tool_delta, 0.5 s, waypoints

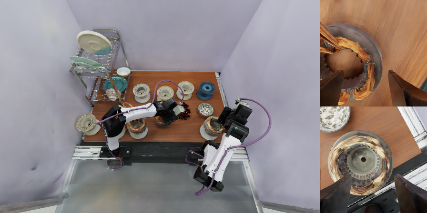R 393 713 317, 35 71 61, 86 0 -50, 56. L 64 865 397, 42 89 20, 37 4 -93, 56. Camera 961, 1 86 50, 100 -1 0

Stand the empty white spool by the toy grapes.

R500500500500500500501 L489503494497495499501
